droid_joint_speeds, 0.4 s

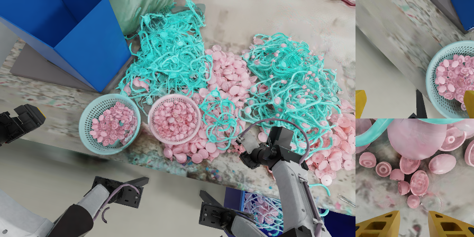R joints -12 88 50 -46 -5 -59, 265 -268 41, 12 8 -99, 73 -68 4, 25. L joints 58 76 98 -85 6 10, 160 450 310, 33 32 -89, 72 -69 1, 94. Camera 151 3 752, 27 6 -96, 22 -98 0

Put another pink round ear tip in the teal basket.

[0.00, 0.01, -0.03, 0.04, 0.00, 0.00, 0.73, 0.00, 0.00, 0.00, 0.00, 0.00, 0.00, 0.00]
